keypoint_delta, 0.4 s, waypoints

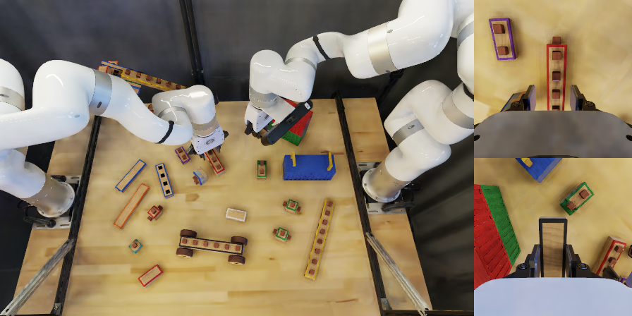R 58 832 505, 0 100 1, -70 0 -71, 31. L -108 912 469, 0 100 0, 87 0 49, 48. Camera 988, -2 90 44, 100 2 0

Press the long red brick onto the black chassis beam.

R500500500491500491508500508 L504559503504499502495499499
